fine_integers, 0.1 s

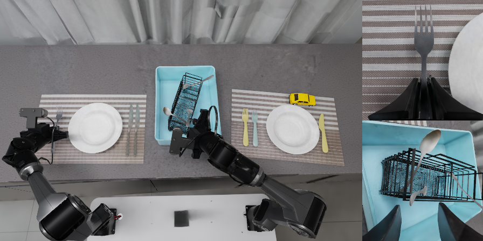R 277 -36 193, 64 26 -72, 76 -17 62, 37. L 320 469 71, 58 -1 -81, -2 -100 -1, 6. Camera -4 24 958, 37 -3 -93, -3 -100 2
27750,-3632,19315,19684,18320,10184,3668,31988,46921,7109,-29879,381,-9626,565

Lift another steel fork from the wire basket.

28042,-3946,19547,19513,18083,10032,3660,32263,45968,6034,-30482,386,-9549,0
